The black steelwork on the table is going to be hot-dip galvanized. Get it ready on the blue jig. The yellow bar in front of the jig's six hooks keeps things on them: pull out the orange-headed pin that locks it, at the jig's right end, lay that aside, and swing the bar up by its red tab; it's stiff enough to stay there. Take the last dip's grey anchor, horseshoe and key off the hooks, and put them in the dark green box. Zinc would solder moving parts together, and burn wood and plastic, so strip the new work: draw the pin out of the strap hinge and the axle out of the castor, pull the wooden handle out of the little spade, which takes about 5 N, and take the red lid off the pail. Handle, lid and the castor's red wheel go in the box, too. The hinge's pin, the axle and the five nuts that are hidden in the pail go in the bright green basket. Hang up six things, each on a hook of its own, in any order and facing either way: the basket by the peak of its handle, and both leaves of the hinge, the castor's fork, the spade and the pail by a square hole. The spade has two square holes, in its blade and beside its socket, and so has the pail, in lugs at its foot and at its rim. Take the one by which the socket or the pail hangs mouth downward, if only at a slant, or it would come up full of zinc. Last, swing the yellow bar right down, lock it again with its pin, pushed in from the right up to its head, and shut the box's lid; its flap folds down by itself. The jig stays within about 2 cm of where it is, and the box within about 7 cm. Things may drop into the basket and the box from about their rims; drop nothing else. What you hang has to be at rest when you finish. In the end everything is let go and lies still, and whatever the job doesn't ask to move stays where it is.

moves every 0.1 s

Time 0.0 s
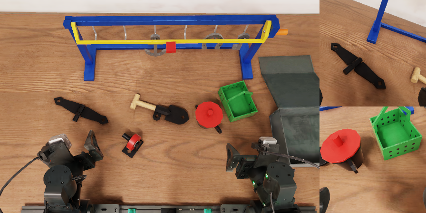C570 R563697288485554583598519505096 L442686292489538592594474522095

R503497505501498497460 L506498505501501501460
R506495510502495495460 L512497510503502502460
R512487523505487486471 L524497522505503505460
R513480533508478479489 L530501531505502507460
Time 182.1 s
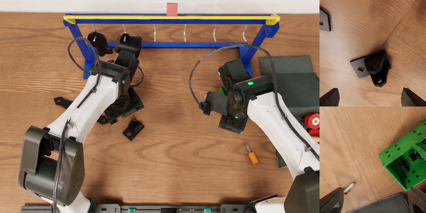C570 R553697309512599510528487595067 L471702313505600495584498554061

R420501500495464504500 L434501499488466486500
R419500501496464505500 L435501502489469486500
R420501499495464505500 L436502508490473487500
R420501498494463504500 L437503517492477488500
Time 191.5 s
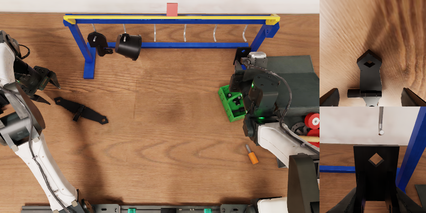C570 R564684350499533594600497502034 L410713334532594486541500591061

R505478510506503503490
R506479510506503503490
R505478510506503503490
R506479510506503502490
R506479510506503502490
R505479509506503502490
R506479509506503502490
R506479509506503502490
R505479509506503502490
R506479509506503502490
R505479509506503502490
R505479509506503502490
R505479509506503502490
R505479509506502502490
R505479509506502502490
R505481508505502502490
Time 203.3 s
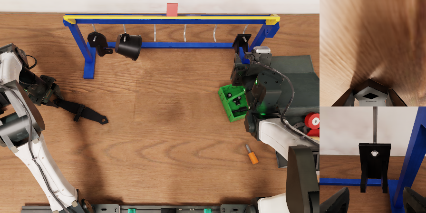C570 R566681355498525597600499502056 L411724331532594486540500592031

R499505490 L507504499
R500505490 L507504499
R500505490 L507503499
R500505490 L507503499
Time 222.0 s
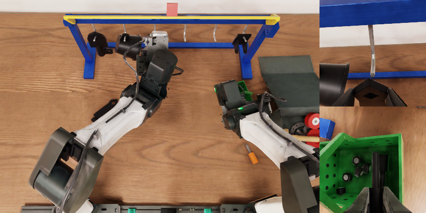C570 R567710320537583543529533410015 L497674357497538593600506501031

R506499505501502498490 L500492502
R506499505501502498490 L500492502
R505499505 L500492502
R506499505501502498490 L501492501
R506499505 L501493501
R506499505 L500494501
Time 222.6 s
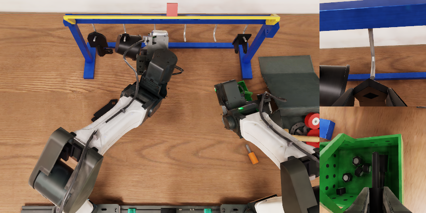C570 R567710320537583543529533410015 L497674358497537593600506501031

R506499505 L500495500
R506499505 L500495500
R504498505 L500495500
R502496506 L500495500
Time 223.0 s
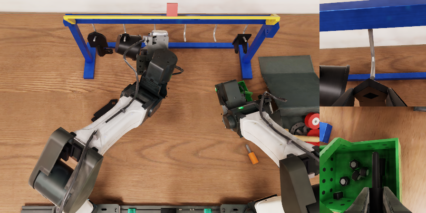C570 R568711320538582542528532410015 L497673358497537593600506501031

R501496506 L500495500
R500496506 L500495500
R500496506 L500495500
R499496506 L500496500
R499496506 L500496500
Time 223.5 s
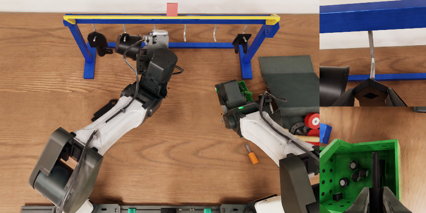C570 R569711320539582541528532410015 L497673358497537593600506501031

R499496506 L500497500
R499495506 L500497500
R499495506 L500498499
R499495506 L500498499
R499496506 L499499501
R499495506 L499500502
R499496504 L499502503
R499497503 L499503504
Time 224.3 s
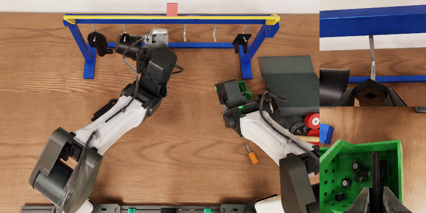C570 R569711321539582542528533410015 L497672359497535593600505501031

R499497503 L500505503
R499497503 L500506502
R499497503 L501507501
R500498502 L501508501
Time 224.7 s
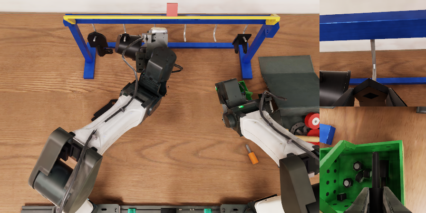C570 R568710321539582542528533410015 L497671359497535594600505502031

L501508501
L501508501
L501508501
L501508501
L501507501
L500506501
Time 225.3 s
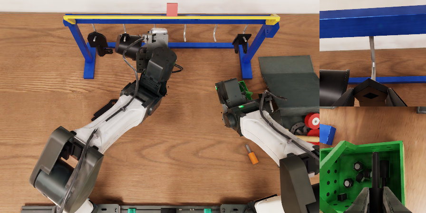C570 R569710322539582542528533410015 L497672359497535593600506501031

L500503500
L500502500
hold
hold
L500502500
L500502500
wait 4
L500502501
L500504502499500500490
L500504502
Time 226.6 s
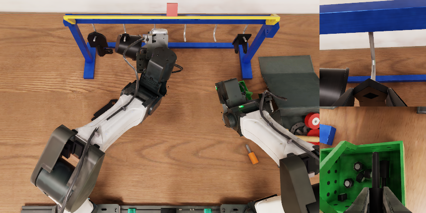C570 R569710322539582543528534410015 L497674360497536593600506501031

L501502502
hold
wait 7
L500501501
L500502503
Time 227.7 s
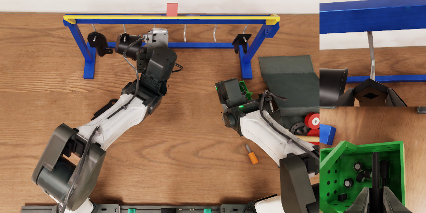C570 R569710322539582543528533410015 L497674360497537593600506501031

L500503504
L500504505
L500504506
L500503507
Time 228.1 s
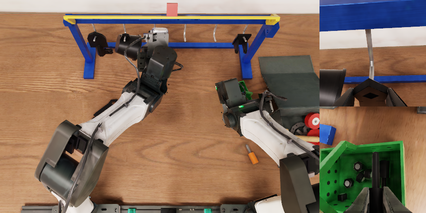C570 R569710322539582543528533410015 L497676362497537593600506501031

L499503507
L499503507
L500504506
L499505506
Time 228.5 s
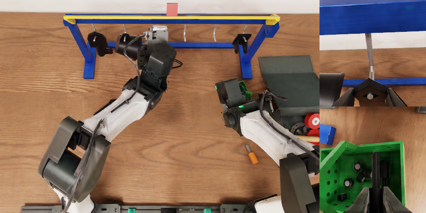C570 R569710322539582543528533410015 L497677364497536593600505501031

L499506506
L500505505
L499505506
L499506507
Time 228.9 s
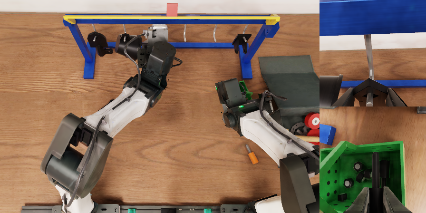C570 R569710322539582543528533410015 L497678366497536593600505502031

L499506506
L499505505
L499505505
L499505504
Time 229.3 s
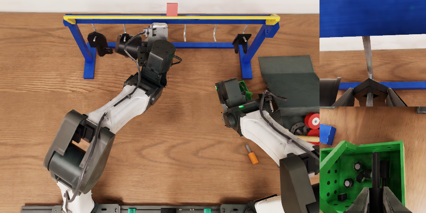C570 R569710322539582543528533410015 L497679368497536593600505501031

L499504502
L499503500
L499502500
L499503500
L499502500
L499502500
L499502500
L499503500
L499503500
L499502500
L499503500
L499502500
L499502500
L499502500
L499502500
L499502500
L499502500
L500502500
L500502500
L499502500
L499502500
L500502500
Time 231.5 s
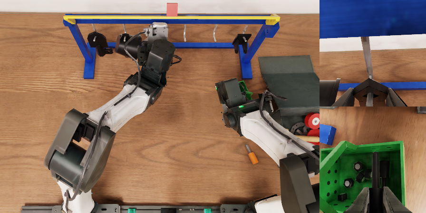C570 R569710322539582543528534410015 L497679368497536593600505501031

L500502500
L499502500
R500500500500500500514 L499502500499499500517
R499500500500500500511 L500502500499499500517
R499500500500500500508 L500502500499499500514
